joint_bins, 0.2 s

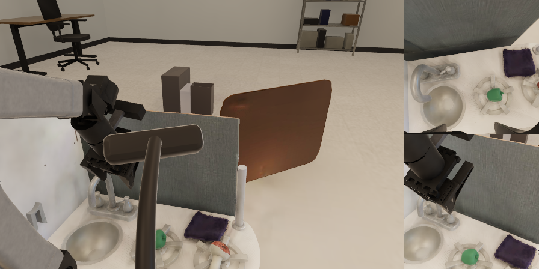R joints 9 73 51 -37 6 14, 281 37 224, 52 -2 -85, -11 -99 -5, 70. Camera -190 -291 616, 86 23 -45, 25 -97 0

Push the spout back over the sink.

117 121 126 127 122 114 239
